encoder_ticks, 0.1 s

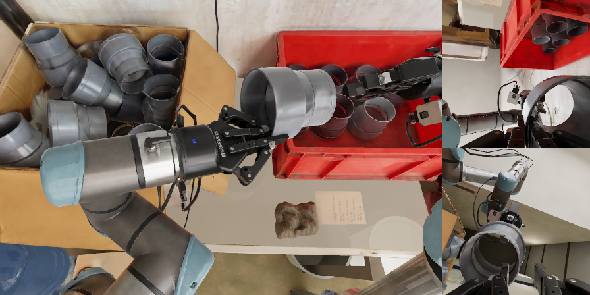R joints 69 -67 68 18 -40 -124, 454 -111 516, -30 93 22, -25 -30 92, 36. L joints 56 -114 125 -174 -126 13, 359 32 507, 32 -92 -24, 95 32 3, 6. Camera 169 111 890, 40 3 -91, 3 -100 -2
2839,1282,2824,2258,1590,636,36,2690,752,3475,68,611,2193,6

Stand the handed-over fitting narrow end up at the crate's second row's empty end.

2852,1287,2830,2280,1589,598,36,2690,752,3475,68,611,2193,0
